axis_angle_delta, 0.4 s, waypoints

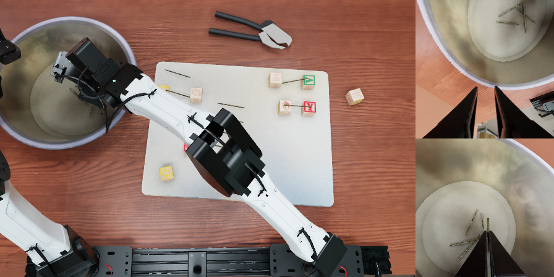R 417 269 65, 40 53 -74, 90 -36 23, 3. L 345 438 169, 1 4 -100, -62 -79 -4, 27. Camera 16 -7 856, 31 -1 -95, -1 -100 1

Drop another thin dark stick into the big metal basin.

right position: 0.4 1.4 0.4; rotation: 0.73 -0.68 -0.05 2.5; gripper: 0.0
left position: 0.2 0.4 2.4; rotation: 0.18 -0.97 -0.14 4.0; gripper: 2.8
